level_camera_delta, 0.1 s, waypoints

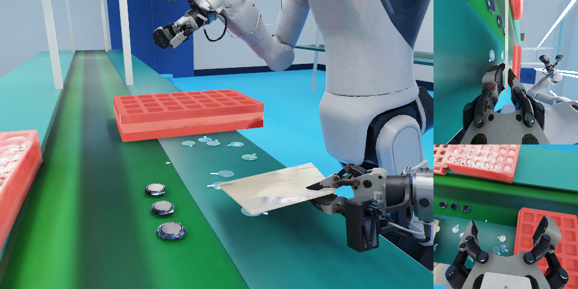R -157 65 1024, -73 56 -39, -48 -2 88, 121. L 167 272 531, -84 23 49, -13 -97 23, 4. Camera 366, 0 33 94, 100 0 0

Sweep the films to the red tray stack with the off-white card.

R500499500 L511505465504495505496
